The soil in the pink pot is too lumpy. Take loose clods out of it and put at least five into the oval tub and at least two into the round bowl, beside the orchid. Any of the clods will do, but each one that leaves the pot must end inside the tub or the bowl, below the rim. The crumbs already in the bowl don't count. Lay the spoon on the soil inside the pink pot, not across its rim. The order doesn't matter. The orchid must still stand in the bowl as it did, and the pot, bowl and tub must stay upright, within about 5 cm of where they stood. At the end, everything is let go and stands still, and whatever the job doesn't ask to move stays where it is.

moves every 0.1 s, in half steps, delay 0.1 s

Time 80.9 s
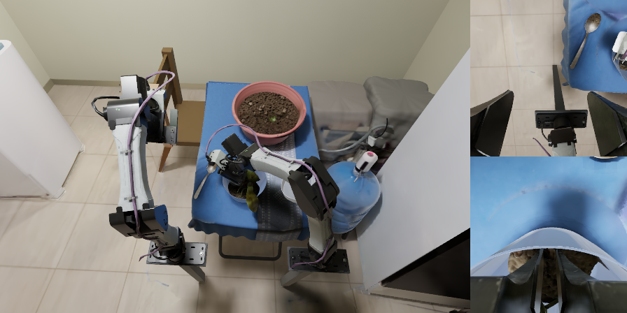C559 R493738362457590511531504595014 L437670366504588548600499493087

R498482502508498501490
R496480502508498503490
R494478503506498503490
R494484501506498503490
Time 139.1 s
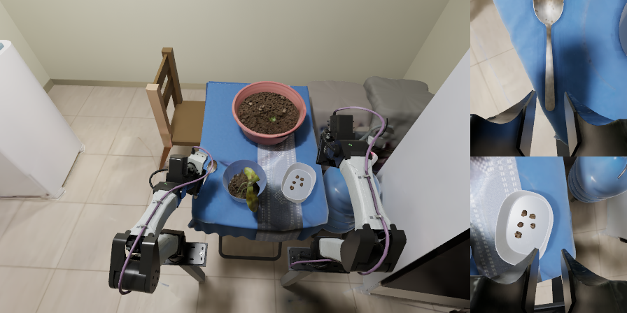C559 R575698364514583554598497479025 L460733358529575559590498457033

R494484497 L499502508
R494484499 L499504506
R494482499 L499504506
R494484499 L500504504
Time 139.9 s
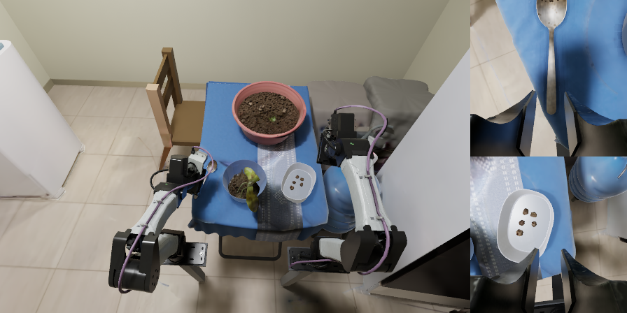C559 R575696363513583554598498480025 L460733359528574561591499458033

hold
hold
L502518500
L504534500
L507542507502500500500
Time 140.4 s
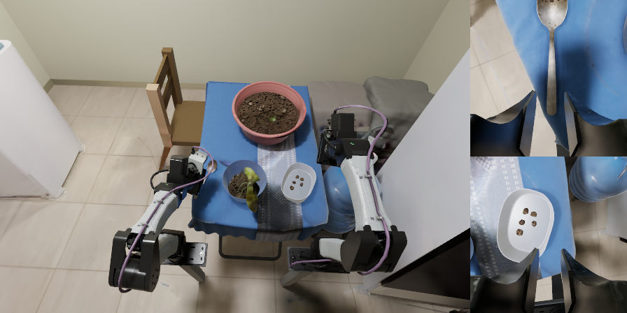C559 R575696363513583554598498480025 L460735359528575560591499458033

L508538519508498499500
L507524531512498499500
L507514533514498499500
L505508526510498499500
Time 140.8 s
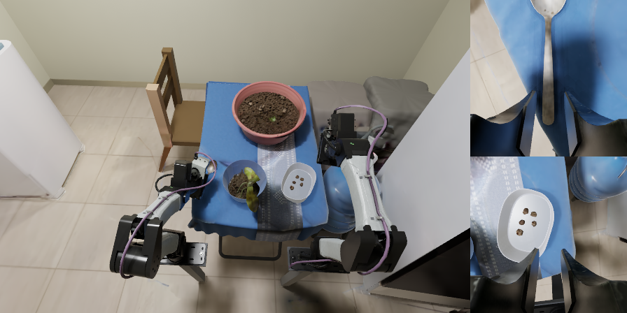C559 R575696363513583554598498480025 L460743358528576558591499458033

L503508512504500500500
L501504506
hold
hold
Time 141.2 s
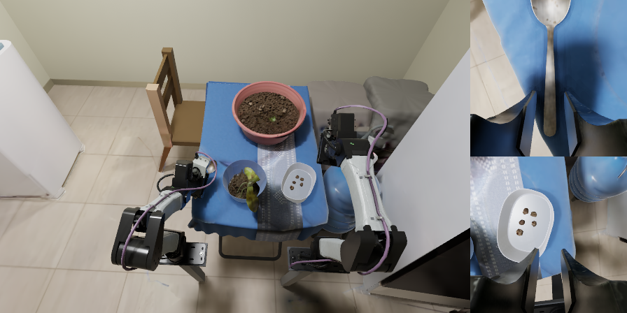C559 R575696363513583554598498480025 L461745361528574561591499459033

L500504498
L500504498
L500504498
L500504496
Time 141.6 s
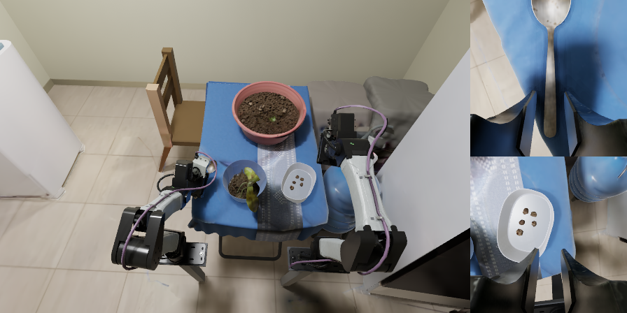C559 R575696363513583554598498480025 L461745361528574561591500459033

L500504496
L500502496
L500504496
L500504496
L500504496
L500502496
L500504496498500500468
L500506496498500500468
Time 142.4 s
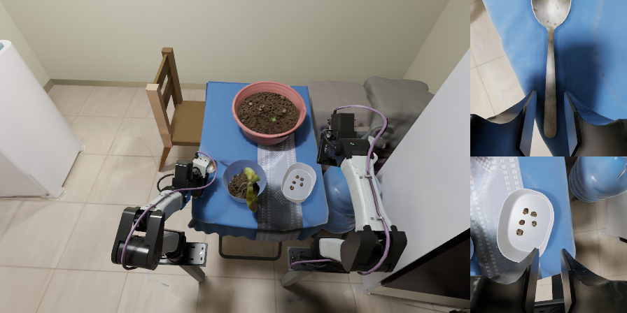C559 R575696363513583554598498480025 L461745361528574561591499459024

L498506496498500500484
L498504496498500500489
L497504494498500500489
L497504494498500502489
L498496496
L498486496
L499466488494500501490
L498448482490500501490
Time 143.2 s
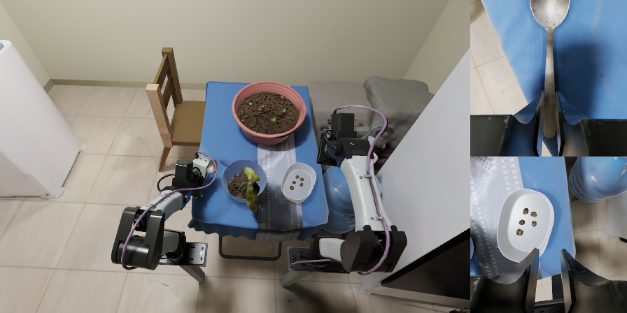C559 R575696363513583554598498480025 L461745361528574561591499459012

L503418490488498503490
L509392505490494503490
L527370531496494502490
L539362546498492502490
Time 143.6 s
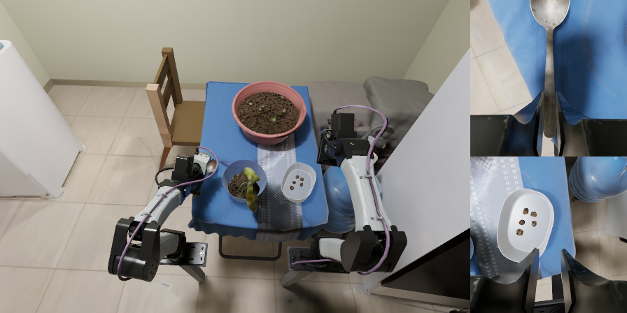C559 R575696363513583554598498480025 L462735360526579556591499459012

L557364567502494500490
L569374581502496498490
L575390589504500498490
L582396594506502497490
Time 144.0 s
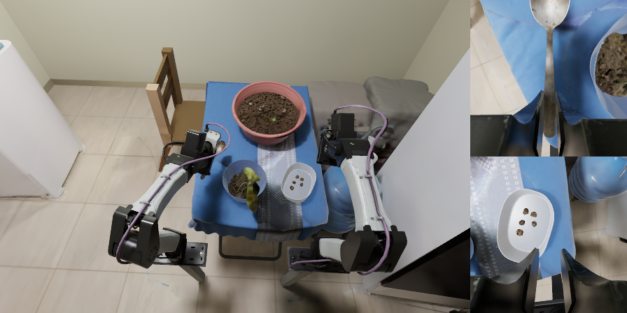C559 R575696363513583554598498480025 L473716371527578556590499457012

L588406598508504497490
L593412601508504495490
L595424603506504495490
L595432603506504495490
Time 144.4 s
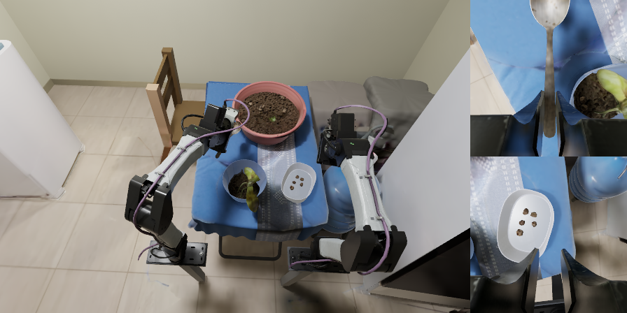C559 R575696363513583554598498480025 L488705388530578555588500453012

L597448603504504498490
L597458601504506498490
L601470608508504495490
L602476612509502493490
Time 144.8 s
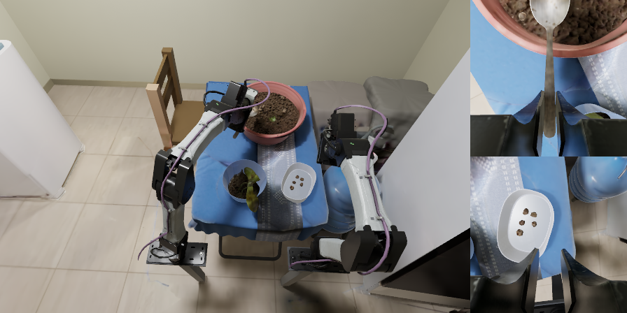C559 R575696363513583554598498480025 L505701406533577555586500449012

L605490620519500488490
L607502622528500481490
L584526596524500483490
L573534585522498484490
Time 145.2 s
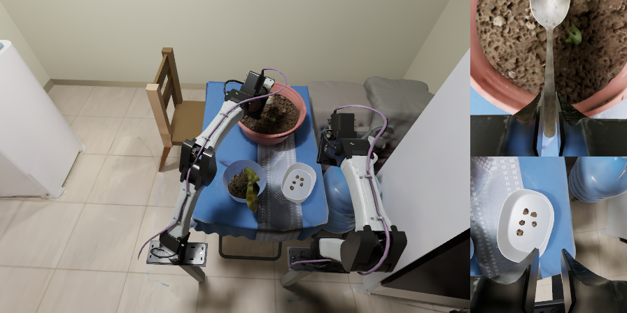C559 R575696363513583554598498480025 L521706424536573558585500447012

L548532559517498488490
L532528541515498490490
L516520520506498495490
L507524507498498500490
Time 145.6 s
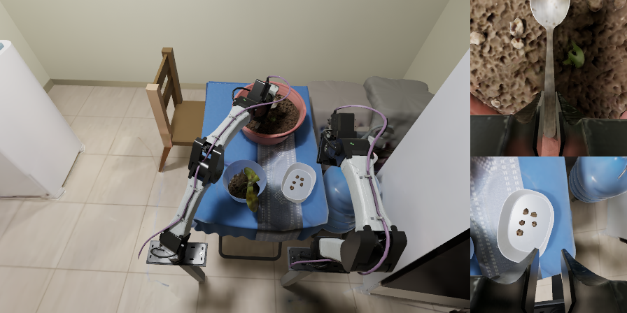C559 R575696363513583554598498480025 L526720429537573558584500446012

L512502517506498497490
L519490526511498493490
L519480524513498491490
L516484522511498493490
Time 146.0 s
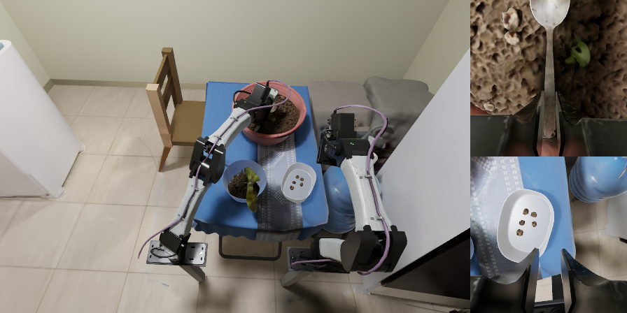C559 R575696363513583554598498480025 L526724429536575556584500446012

L510490519507500493490
L504494516506500495490
L505496514506500495490
L506494516506500495490
L506494516506500495490
L506494516506500495490
L506494516506500495490
L506494516506500495490
L505494514506500495490
L505494514506500495490
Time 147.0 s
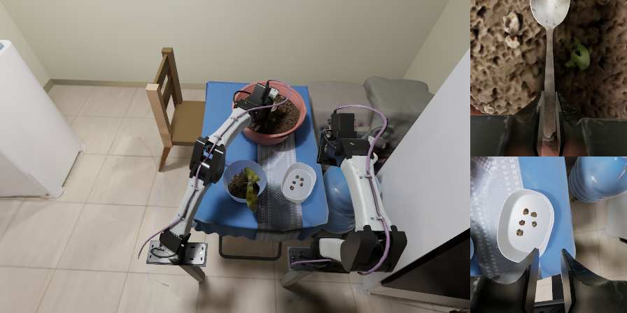C559 R575696363513583554598498480025 L527724430536574557584500447012

L505494510
L503494506
L502496502
hold
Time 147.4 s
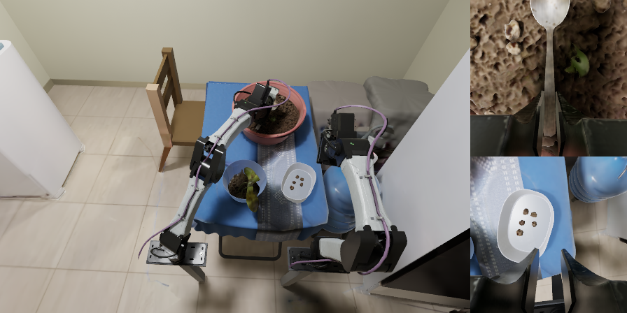C559 R575696363513583554598498480025 L527724431537572559585500447012

hold
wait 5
L500496498500500500516
L500496498500500500516
L500484498500500500514
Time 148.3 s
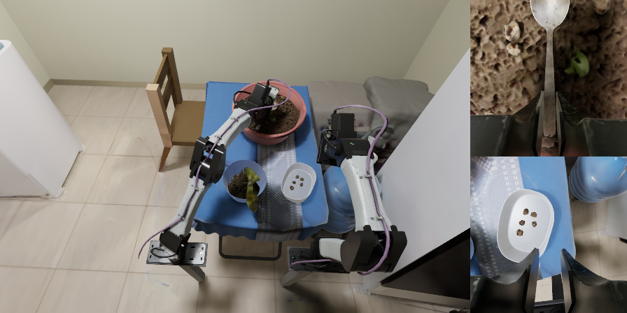C559 R575696363513583554598498480025 L527724431537572559585500447020

L500476498
L493452493502500498500
L486436483504500498500
L455426454492498505500
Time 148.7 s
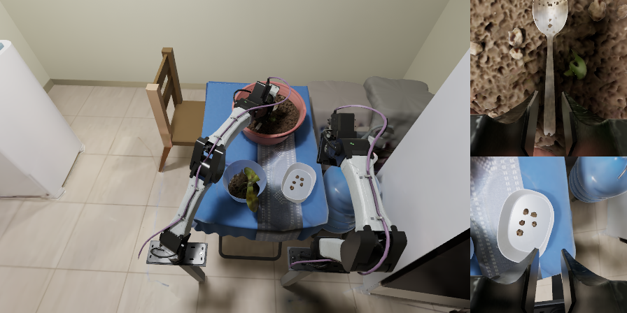C559 R575696363513583554598498480025 L528722432538570560585500447027

L429402431483494510500
L405368419487492507500
L387354413492490503500
L375366400494490503500
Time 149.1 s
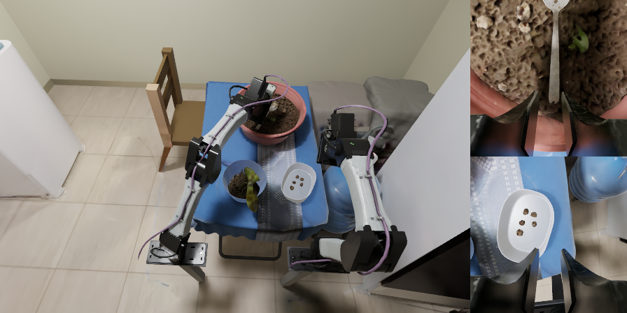C559 R575696363513583554598498480025 L520713425534576556585500448027

L372388392492490505500
L380414386490496505500
L383434381488500505500
L383444379488502503500
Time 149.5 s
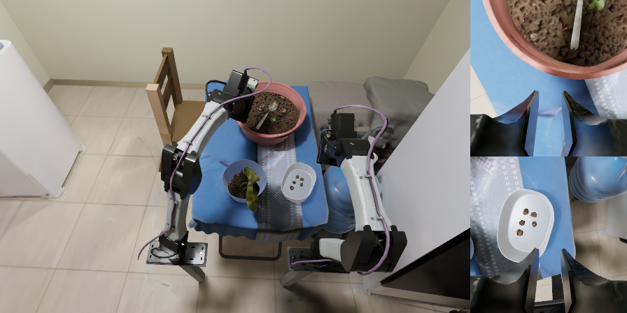C559 R575696363513583554598498480025 L501697411530577557589500454027

L385442379490504501500
L397446392494504501500
L409454401498506500500
L434466422500504500500
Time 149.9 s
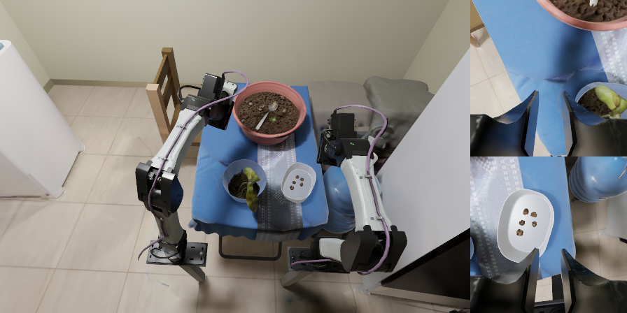C559 R575696363513583554598498480025 L484689397528578556590499456027

L450478439500500502500
L472486459
L483492468
L487492473
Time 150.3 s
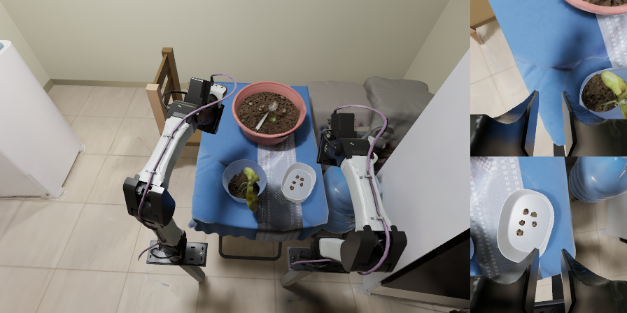C559 R575696363513583554598498480025 L477686392527577558590500457027

L487492473
L487492473
L487492473
L490492477
L494494482
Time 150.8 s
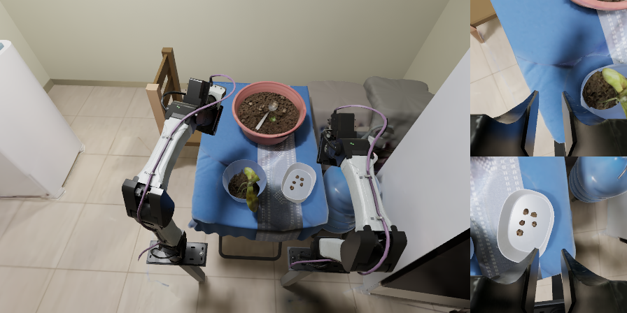C559 R575696363513583554598498480025 L476685390527577557590500457027

L499498490
L502504496
L502504500
hold
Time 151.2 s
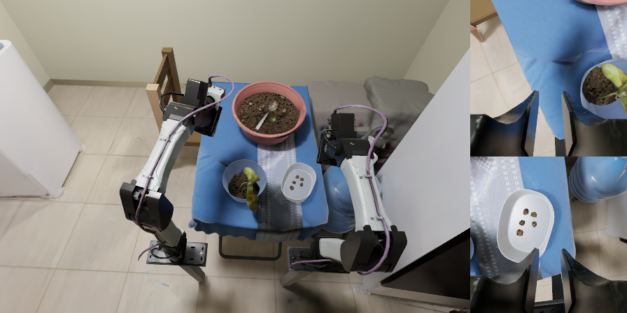C559 R575696363513583554598498480025 L475684388527578557590500456027

hold
hold
hold
hold
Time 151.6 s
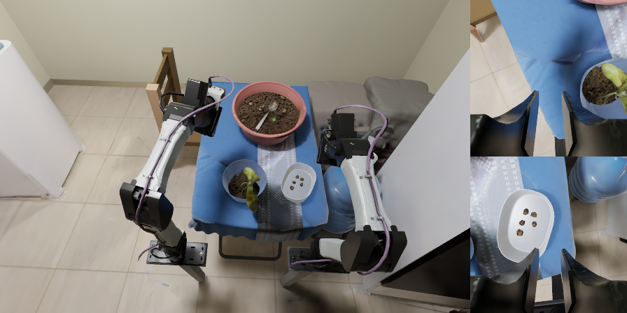C559 R575696363513583554598498480025 L475684388527578557590500456027

hold
hold
hold
hold
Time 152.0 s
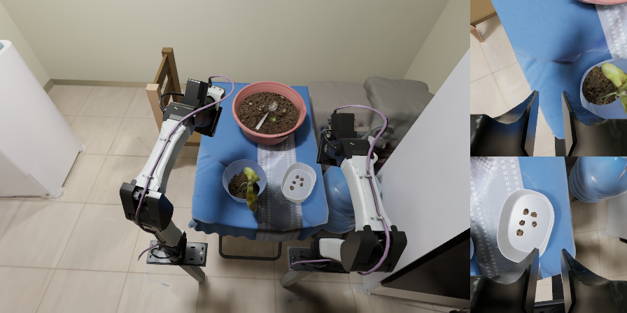C559 R575696363513583554598498481025 L475684388527578557590500456027

hold
hold
hold
hold
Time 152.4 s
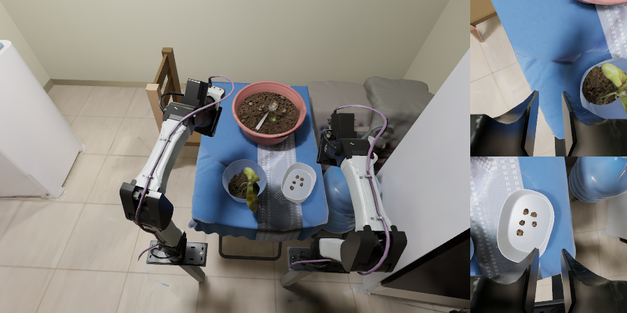C559 R575696363513583554598498481025 L475684388527578557590500456027

done
